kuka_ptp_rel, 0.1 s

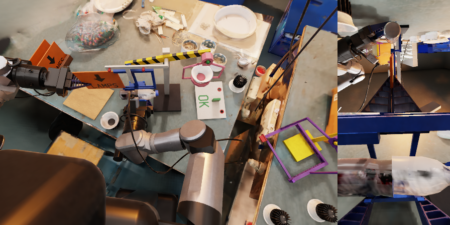R joints -72 -24 99 -99 9 84 25, 470 10 25, 92 12 -37, 13 -99 1, 68. L joints -44 56 -21 -54 134 86 5, 452 197 169, 14 -93 -34, 99 14 1, 4. Camera 146 -165 762, 35 4 -94, 11 -99 0

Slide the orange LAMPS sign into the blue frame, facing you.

R: GRIP(59.9)
L: PTP_REL {A1 0.07, A2 -0.14, A3 -0.05, A4 -0.66, A5 -0.11, A6 -0.56, A7 -0.36}
L: GRIP(0.0)
